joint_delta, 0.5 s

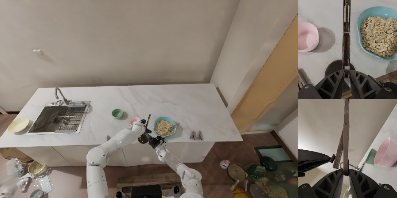R joints -49 -68 22 -51 121 -10 43, 604 -14 128, 77 60 24, 41 -17 -89, 7. L joints -1 -71 8 -70 -124 40 39, 605 -11 166, 49 -21 -84, -39 -92 1, 7. Camera -65 -10 1250, 69 -4 -72, -8 -100 -2

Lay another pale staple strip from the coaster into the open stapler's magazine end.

R500500499501500500500493 L485502528502491490482495
